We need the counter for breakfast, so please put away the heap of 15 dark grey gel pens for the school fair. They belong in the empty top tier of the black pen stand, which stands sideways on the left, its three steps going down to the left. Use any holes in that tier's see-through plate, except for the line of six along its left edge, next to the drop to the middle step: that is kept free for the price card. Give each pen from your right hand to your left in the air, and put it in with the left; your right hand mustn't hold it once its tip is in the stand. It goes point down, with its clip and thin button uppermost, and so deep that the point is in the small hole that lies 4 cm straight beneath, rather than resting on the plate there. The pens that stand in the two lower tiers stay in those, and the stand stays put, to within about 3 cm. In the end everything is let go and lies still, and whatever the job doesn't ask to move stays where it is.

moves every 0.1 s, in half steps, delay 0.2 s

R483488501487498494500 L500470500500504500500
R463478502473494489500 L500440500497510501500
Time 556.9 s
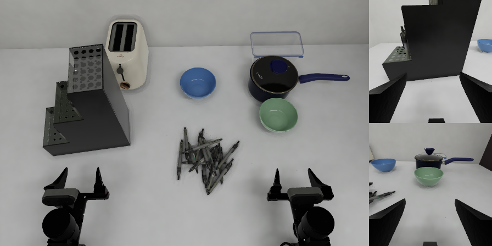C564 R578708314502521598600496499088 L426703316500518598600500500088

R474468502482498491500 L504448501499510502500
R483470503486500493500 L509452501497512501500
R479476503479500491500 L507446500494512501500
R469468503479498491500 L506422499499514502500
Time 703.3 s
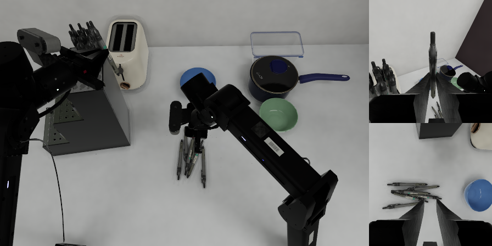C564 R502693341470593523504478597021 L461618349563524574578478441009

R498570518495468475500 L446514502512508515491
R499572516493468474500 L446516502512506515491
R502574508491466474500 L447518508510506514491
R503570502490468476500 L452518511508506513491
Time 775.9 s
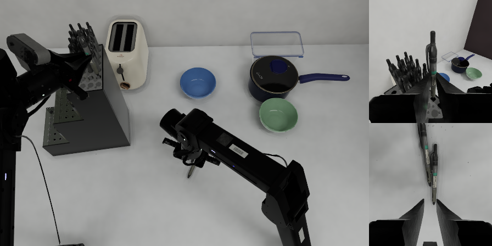C564 R504717322501600502592500460021 L451626353562525575577499436009

R504500501
hold
hold
hold
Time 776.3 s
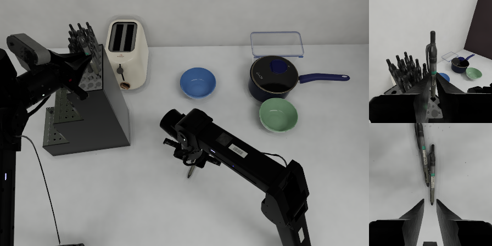C564 R504717322502600501591498460021 L451626353562525575577499436009

hold
R501526491496500502500 L498510499
R501552484493498503500 L497520498501500498492
R499556487493498503500 L498522499
R493546496 L498514499
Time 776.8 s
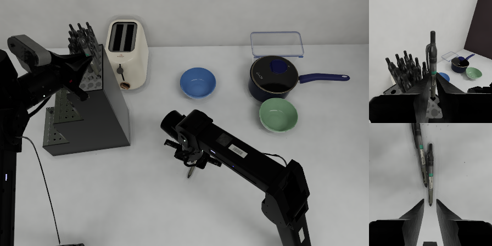C564 R506722321504600499591496459021 L451628353562525574577499436009

R493534500 L498506499
R494528498 L500502500
R495518497 L501500503
R497514498 L498500506
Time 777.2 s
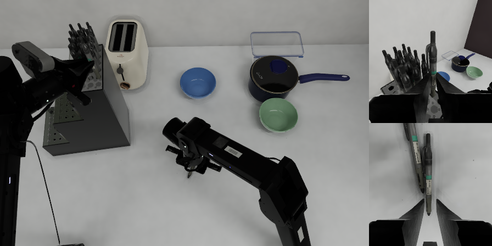C564 R505728320503600498591497459021 L451631353562525575577499436009

R497508498498500503479 L496500499
R497506498498500503479 L492498494
R499504494499498502490 L498498492
R499504494497498501491 L504500491
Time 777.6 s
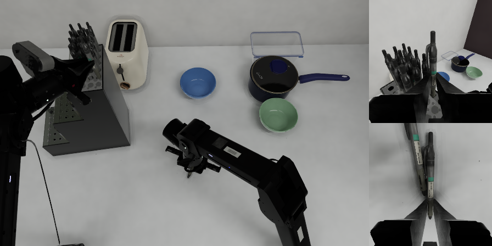C564 R505729321502600499591498459010 L450631353562524575577499436009

R501492496497498501491 L501502498
R501480496 L496502502
R498456496501492503491 L501504503
R497436498504486505491 L503504502
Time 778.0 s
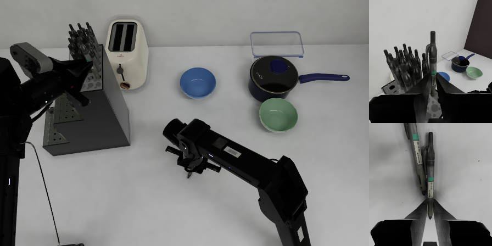C564 R505729321502600499591498459010 L450631352562524575577499436009

R486424503507476507491 L502514501
R474426507510466507491 L502524501
R481454504507474504491 L502518501
R477458506508474503491 L502516501
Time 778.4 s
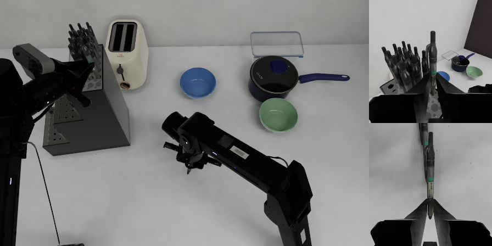C564 R502716322498600503596503471010 L450634353562525574577498436009

R469448513511470502491 L500522500
R473458511511474502491 L500518500
R476464508509476501491 L500512500
R476464510509476501491 L500508500
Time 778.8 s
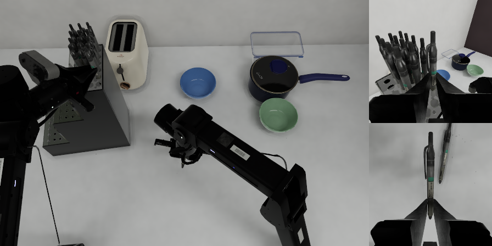C564 R498708324494600507599507485010 L451637353562525574577498436009

R472460510511476502491 L500510500
R482474505506484502491 L500506500
R488482504506486499491
R487482506506486499491
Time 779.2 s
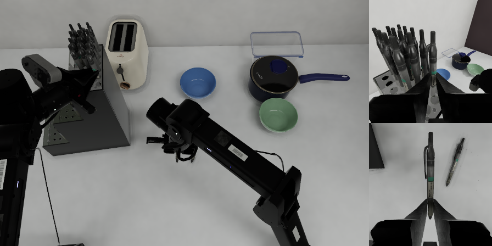C564 R493701326492599512600509499010 L451640353562524575577499436009

R484480506504486501491
R486484503504488501491
R489488502504490501491
R489486502504490501491
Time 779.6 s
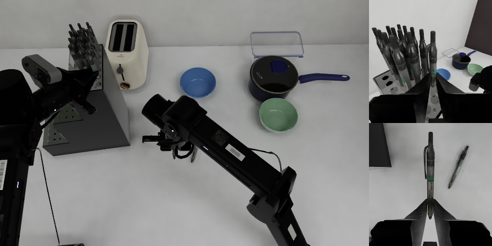C564 R491698327491599514599508505010 L451640353562524575577499436009

R488486504504490501491
R489488502503490499491
R490492501503494499491
R496496499
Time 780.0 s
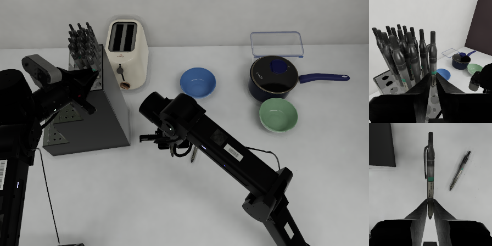C564 R489695328490598516599509511010 L451640353562524575577499436009

hold
hold
hold
hold
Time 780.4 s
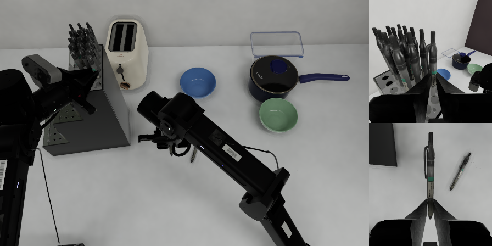C564 R489695328490598516599508513010 L451640353562524575577499436009

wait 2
R498482499506490506491 L500500500500500500514
R500466500509482511491 L500500500500500500509
R504452498512476515491 L500500500500500500506
R507450497513474516491
R509454497514474514491 L492496490
R511454495514476514491 L483492479
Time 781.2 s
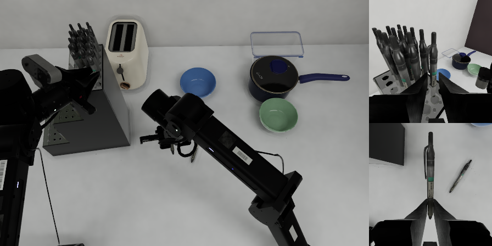C564 R490688328481596521596513526010 L451639353562524575577499436018

R513456494514476514491 L479478459500500500508
R514456493515476513491 L478468449499500502508
R516456494517474514491 L503470442497500498505
R517458492517474514491 L525480437493500493500
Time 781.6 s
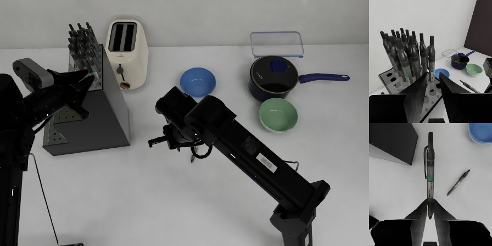C564 R493681327472593526591516539010 L448636348562524575577499437023

R517458492517476514491 L542494441484498484500
R520458492517476514491 L545504451477496480500
R518458491520476513491 L551512457475494476500
R518456491520476513491 L551514460475492476500
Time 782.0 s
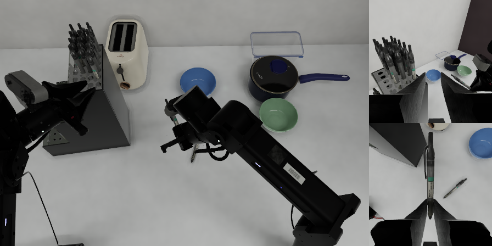C564 R498674325462587531583517554010 L454631336564522573576492436025

R517454492520476513491 L553514464476492474500
R517454492520476513491 L554514466478490476500
R514454493523476513491 L555516472478490476500
R510452492523476513491 L554518476478490476500
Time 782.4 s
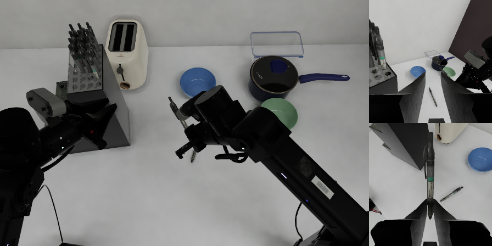C564 R503665324451579536572514568010 L467634326568523570573469439025

R496452502523478513491 L554522483478490476500
R484454509524478511491 L555522489480490477500
R486468507516484508491 L552522498481490478500
R492480502507492507491 L544520506483490482500
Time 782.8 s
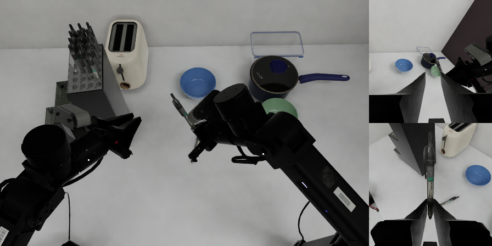C564 R504658324443572540564508577010 L478638321569524568569452446025

R495490497501496506491 L535518509487492484500
R495490497501498506491 L517508507492494490500
R495490497501498506491 L512506508494494491500
R495490497501498506491 L513508509496494492500
